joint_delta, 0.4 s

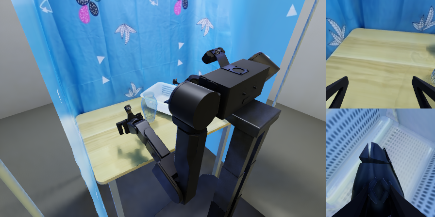R joints -28 34 25 -85 -46 32 62, 490 -212 84, 41 46 -79, 75 -66 1, 30. L joints -3 -5 1 113 6 0 -43, 439 221 121, 92 -3 -38, -2 -100 2, 99. Camera -283 568 739, 63 -53 -56, -65 -76 0

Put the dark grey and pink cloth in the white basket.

R500491501496501493503470
